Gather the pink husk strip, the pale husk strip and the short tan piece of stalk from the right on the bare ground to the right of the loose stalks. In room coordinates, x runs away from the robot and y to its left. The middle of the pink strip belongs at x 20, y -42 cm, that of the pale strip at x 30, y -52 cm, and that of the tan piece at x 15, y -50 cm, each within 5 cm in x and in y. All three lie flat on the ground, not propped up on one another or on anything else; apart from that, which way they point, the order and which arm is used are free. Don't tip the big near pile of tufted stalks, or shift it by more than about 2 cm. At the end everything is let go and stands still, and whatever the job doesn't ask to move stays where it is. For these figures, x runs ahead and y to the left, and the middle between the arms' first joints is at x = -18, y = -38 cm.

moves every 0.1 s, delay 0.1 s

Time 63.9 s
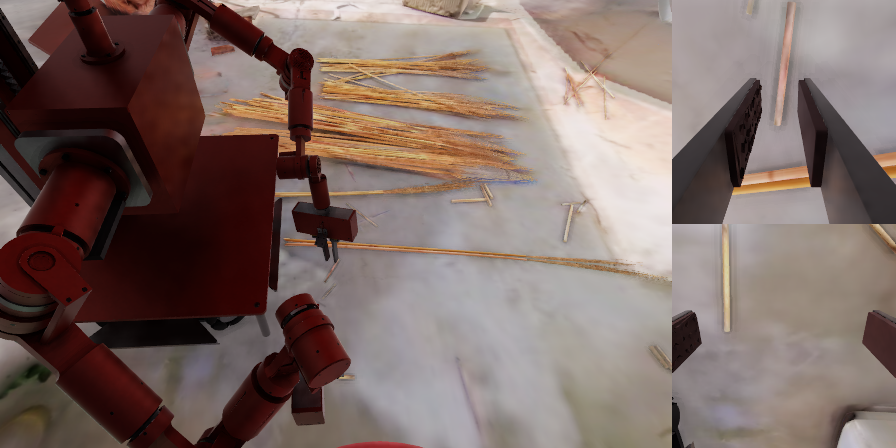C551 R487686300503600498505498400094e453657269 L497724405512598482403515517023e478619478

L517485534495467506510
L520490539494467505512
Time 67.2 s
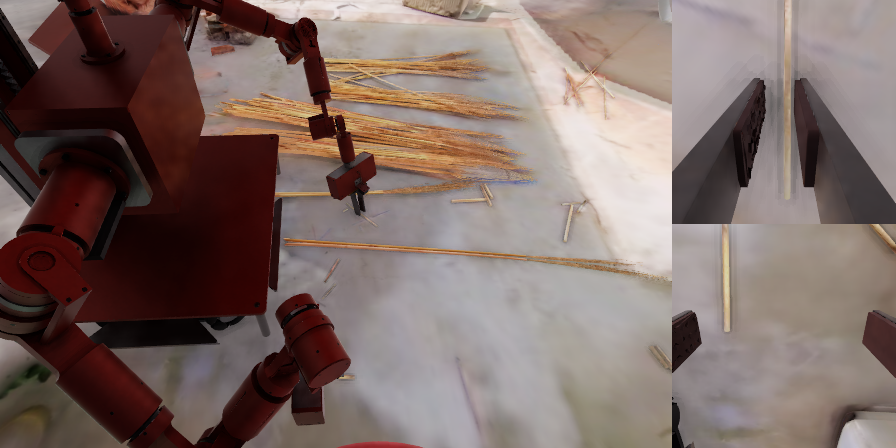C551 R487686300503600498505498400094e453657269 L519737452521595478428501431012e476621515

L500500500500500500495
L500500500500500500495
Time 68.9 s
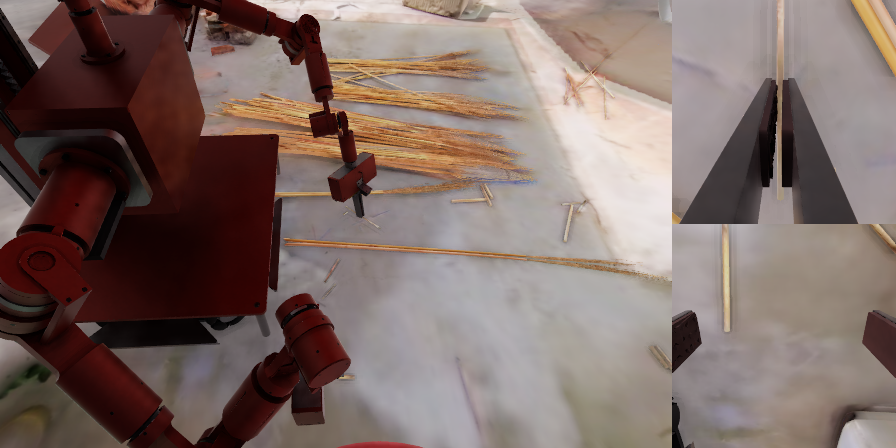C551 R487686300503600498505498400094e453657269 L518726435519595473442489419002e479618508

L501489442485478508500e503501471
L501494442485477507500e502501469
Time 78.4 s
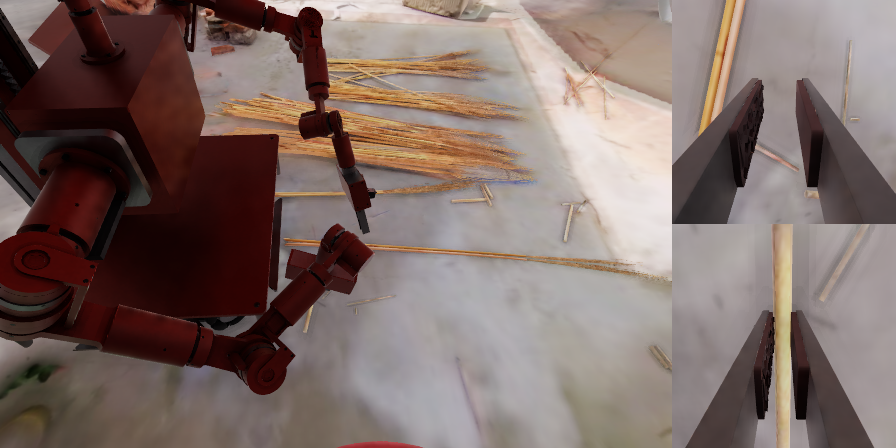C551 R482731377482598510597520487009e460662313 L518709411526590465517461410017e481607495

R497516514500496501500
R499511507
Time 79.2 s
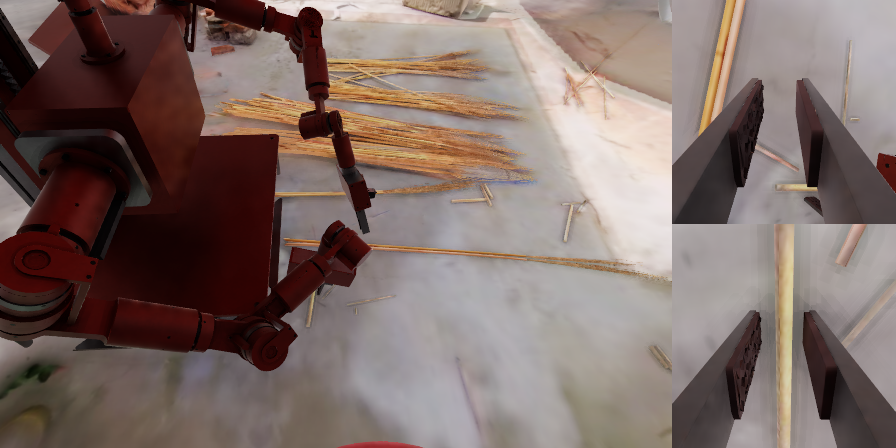C551 R482735379481598509597520489023e459663317 L518709411526590465517461410017e481607495

R502487497
R503474494
R505464479499500498500
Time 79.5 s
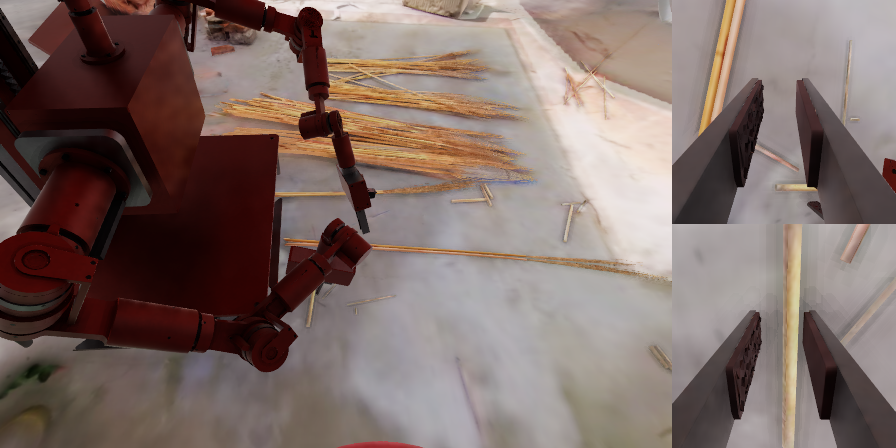C551 R482731378481598509597520489023e460662315 L518709411526590465517461410017e481607495

R505459464499500497500
R505466451499500497500
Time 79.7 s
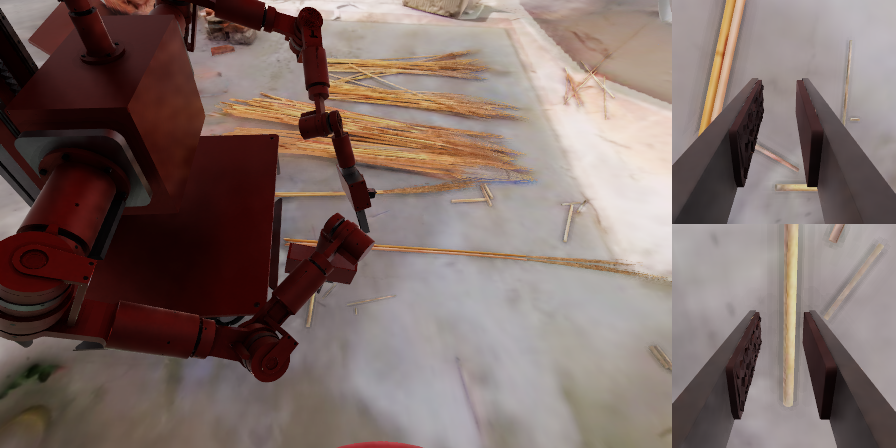C551 R483722371483598508598518490023e462661309 L518709411526590465517461410017e481607495

R504473444498500497500
R503480440498500497500
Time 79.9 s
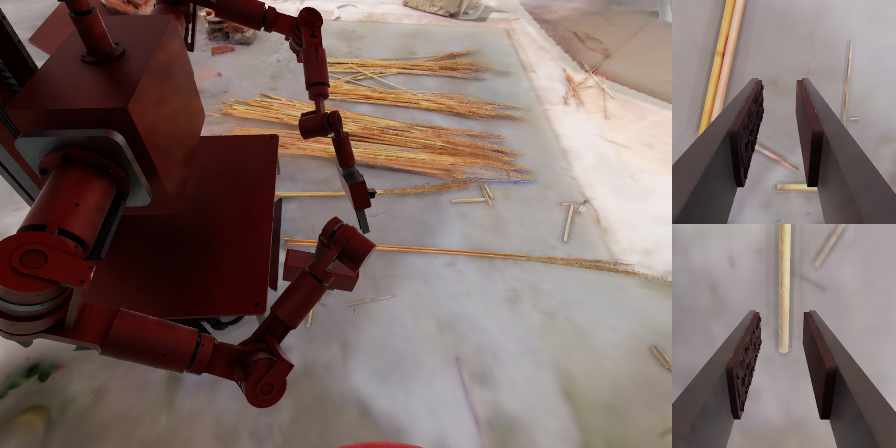C551 R484715359485599507598515489023e462661300 L518709411526590465517461410017e481607495

R502485438
R501491439499501498500e485501454
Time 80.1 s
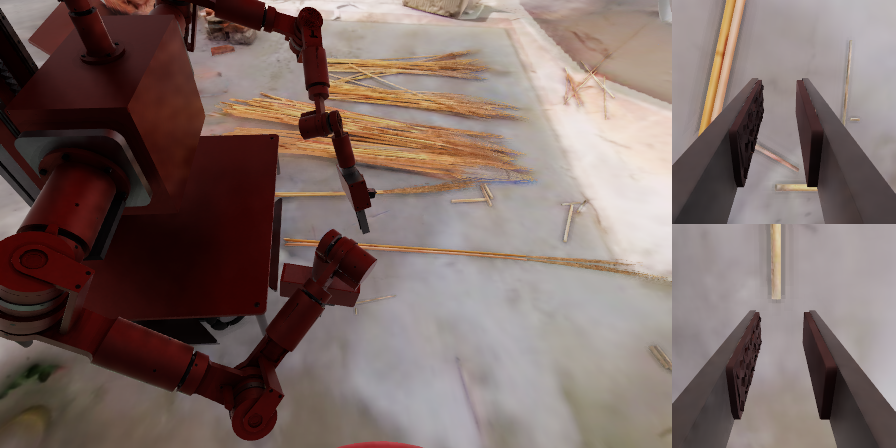C551 R484711342487599506599513489023e459661287 L518709411526590465517461410017e481607495

R501493441e482500456
R500496455
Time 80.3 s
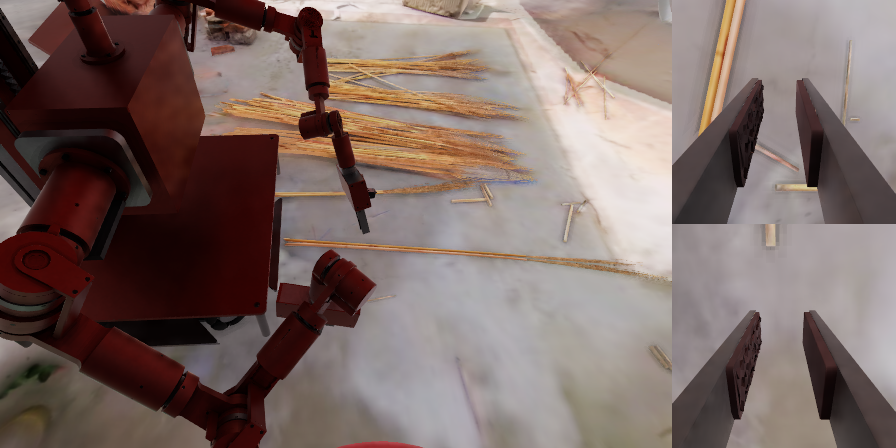C551 R484710331488599506599512489023e456660278 L518709411526590465517461410017e481607495

R501498469
R500499485
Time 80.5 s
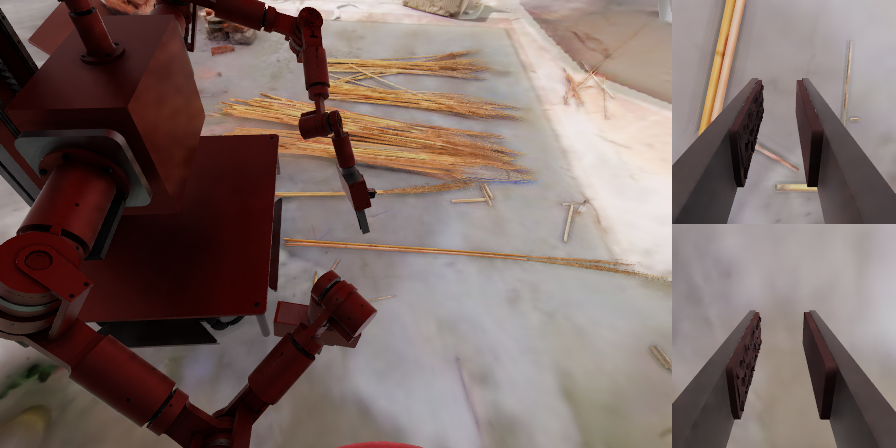C551 R484710326488599505599513489023e455660275 L518709411526590465517461410017e481607495

R500500497
hold
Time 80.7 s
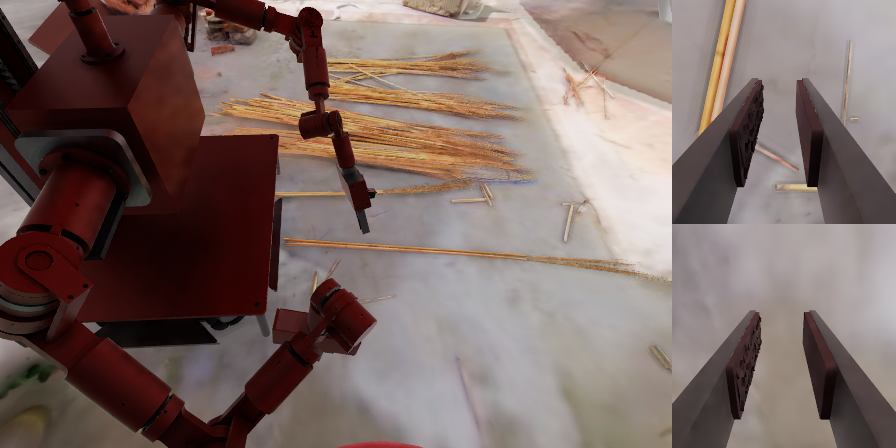C551 R484710324488599505599512488023e454660273 L518709411526590465517461410017e481607495

hold
hold
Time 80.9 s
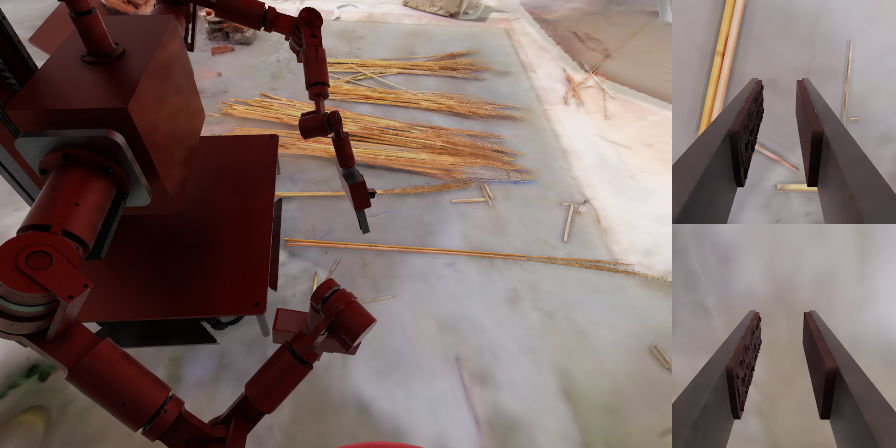C551 R484710325488599505599512488023e454660273 L518709411526590465517461410017e481607495

hold
hold
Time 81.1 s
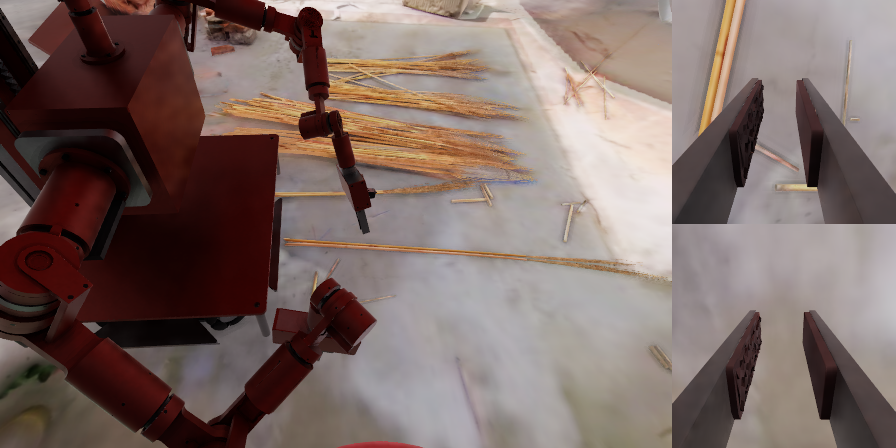C551 R484710325488599505599512488023e454660274 L518709411526590465517461410017e481607495

hold
hold
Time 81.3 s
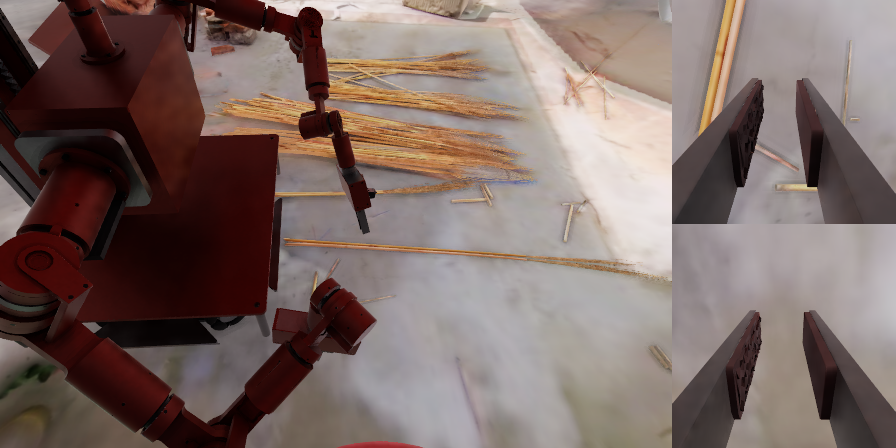C551 R484710325488599505599513488023e454660274 L518709411526590465517461410017e481607495

hold
hold
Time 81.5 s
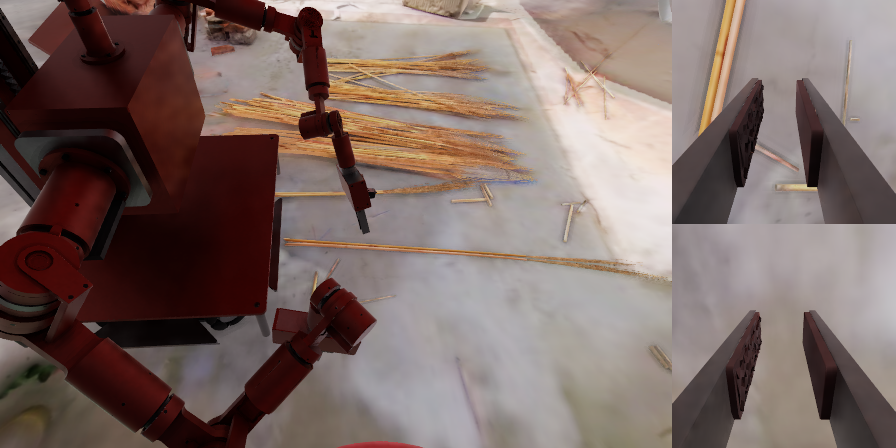C551 R484710325488599505599513488023e454660274 L518709411526590465517461410017e481607495

hold
hold
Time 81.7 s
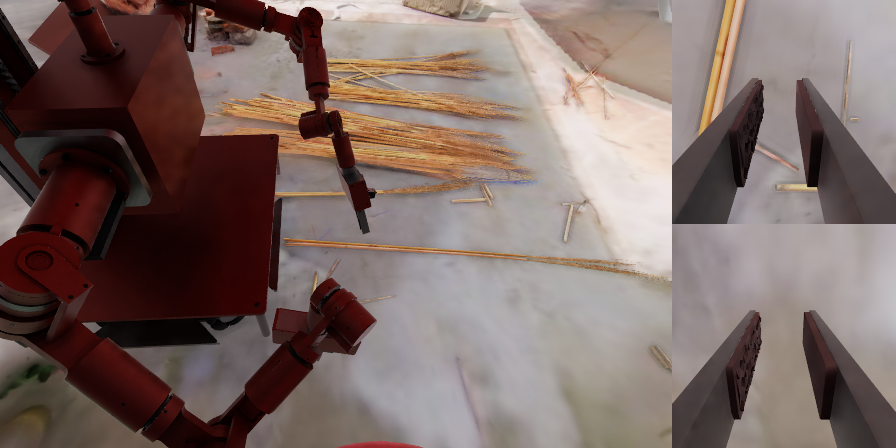C551 R484710325488599505599513488023e454660274 L518709411526590465517461410017e481607495

hold
hold
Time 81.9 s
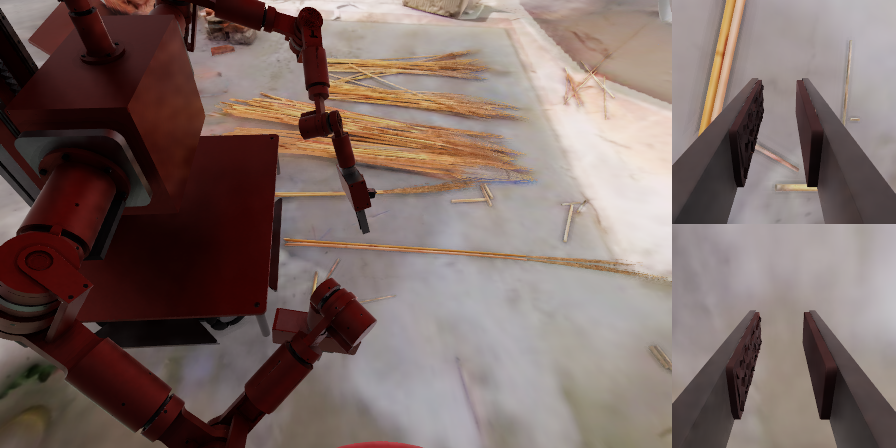C551 R484710325488599505599513488023e454660274 L518709411526590465517461410017e481607495

done
